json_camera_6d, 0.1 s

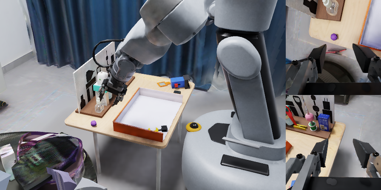R 105 -292 1547, -83 45 34, 7 -51 85, 46. L -139 28 1152, -35 54 76, 91 40 14, 50. Camera 756, -1 -86 -51
{"right": {"position": [0.105, -0.292, 1.547], "rotation": [-0.559, -0.729, -0.396, 0.066, -0.514, 0.855], "gripper": 0.046}, "left": {"position": [-0.139, 0.028, 1.152], "rotation": [0.229, -0.741, 0.632, 0.908, 0.397, 0.136], "gripper": 0.050}}

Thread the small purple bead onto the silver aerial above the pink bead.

{"right": {"position": [0.105, -0.292, 1.545], "rotation": [-0.558, -0.729, -0.396, 0.063, -0.514, 0.856], "gripper": 0.047}, "left": {"position": [-0.144, 0.032, 1.163], "rotation": [0.342, -0.645, 0.683, 0.878, 0.478, 0.012], "gripper": 0.050}}
